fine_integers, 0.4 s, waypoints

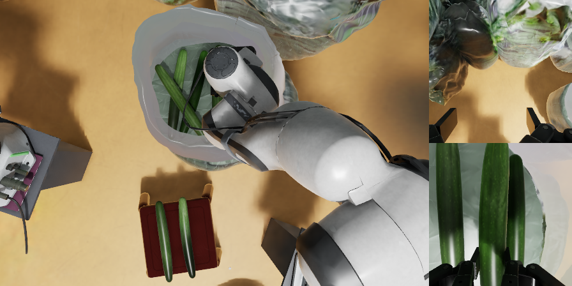R 379 -71 452, 7 -21 -98, 33 -92 22, 32. L 350 536 888, 46 2 -89, 2 -100 -2, 88. Camera 169 -14 1431, 5 -4 -100, 35 -94 6
37914,-7140,45167,28753,5084,504,3230,34978,53600,88766,-30313,-161,-7368,8839

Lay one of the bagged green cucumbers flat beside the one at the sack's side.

38004,-7470,44480,28762,5057,513,23,34978,53597,88768,-30314,-160,-7369,8840
